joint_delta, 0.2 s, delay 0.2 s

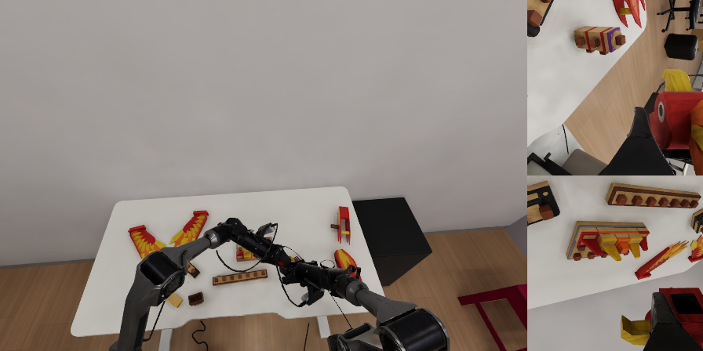R joints 15 75 -16 -74 -26 -102, 229 -146 208, 46 57 -68, -43 81 39, 27. L joints -41 126 -89 -65 57 21, 251 -137 217, -33 -75 -57, -23 -52 82, 48. Camera -61 -56 1073, 63 -4 -77, -8 -100 -1

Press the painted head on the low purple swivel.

R500500500500500500473 L500500500500500501452
